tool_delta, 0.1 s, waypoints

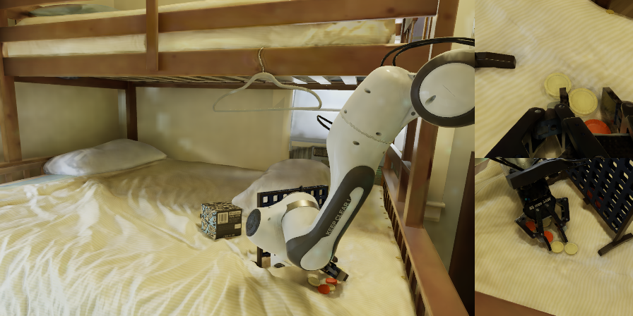R 308 476 762, 75 57 32, 41 -3 -91, 41. Camera 572, 1 19 98, 100 -4 0

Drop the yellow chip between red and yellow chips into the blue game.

R495501505500496503460
